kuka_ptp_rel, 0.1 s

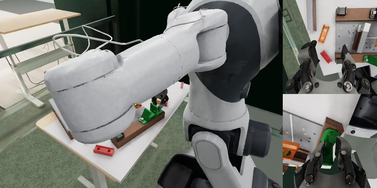R joints -8 -77 -26 -108 155 -6 -69, 209 8 78, 0 2 -100, -99 -15 0, 23. L joints 5 -9 10 -126 4 30 -37, 391 286 216, 49 -13 -86, -25 -97 0, 55. Camera -114 660 698, 44 -67 -60, -83 -55 0

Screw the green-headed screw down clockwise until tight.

R: PTP_REL {A1 0.77, A2 -0.41, A3 -0.70, A4 0.02, A5 -0.86, A6 3.53, A7 0.69}
R: GRIP(24.0)
L: GRIP(54.9)
